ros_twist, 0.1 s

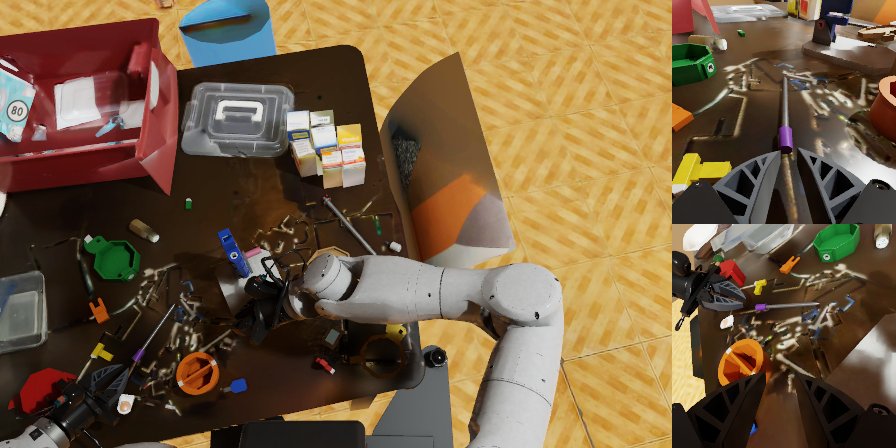R 294 166 127, -10 76 -64, 89 -21 -40, 24. L 207 429 35, 74 -44 -51, -48 -87 5, 23. Camera 69 -40 1194, 38 2 -92, 1 -100 -1

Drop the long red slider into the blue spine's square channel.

right_twist: {linear: {x: -0.338, y: -0.092, z: -0.096}, angular: {x: -0.96, y: -1.07, z: 2.05}}
right_gripper: {position: 0.023}
left_twist: {linear: {x: 0.000, y: 0.000, z: 0.000}, angular: {x: 0.00, y: 0.00, z: 0.00}}
left_gripper: {position: 0.023}
